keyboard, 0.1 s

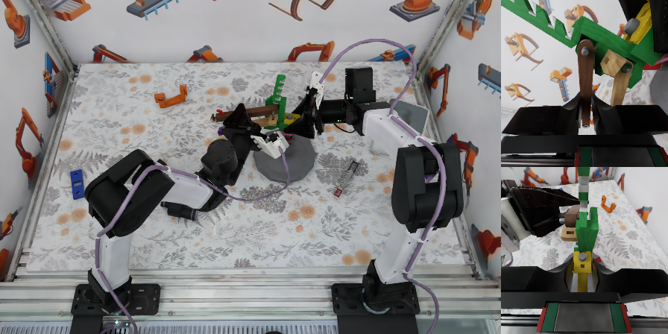R 105 783 582, -94 29 18, 19 0 98, 34. L -10 759 600, 39 -12 92, 44 90 -7, 18. Camera 948, 1 87 50, 100 -1 0

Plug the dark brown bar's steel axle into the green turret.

R> x34 L> d1 s1 x18
